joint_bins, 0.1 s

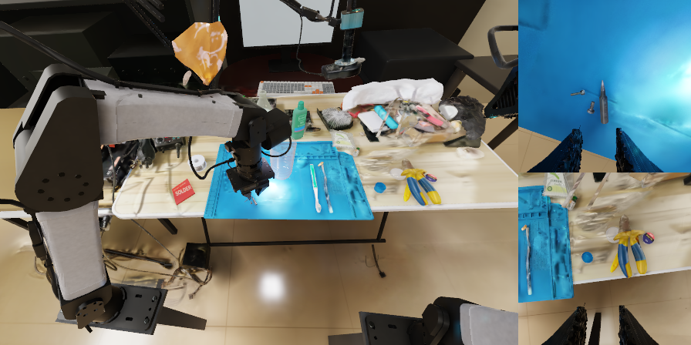R joints -14 78 100 -83 -6 -12, 283 -359 312, 48 -1 -88, -2 -100 0, 23. L joints -45 118 90 -63 0 -75, 276 40 49, -1 1 -100, 49 -87 -2, 24. Camera -23 -31 511, 62 10 -78, 10 -99 -5

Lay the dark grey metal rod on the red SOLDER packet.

128 128 128 128 128 128 64 128 128 128 128 128 128 63
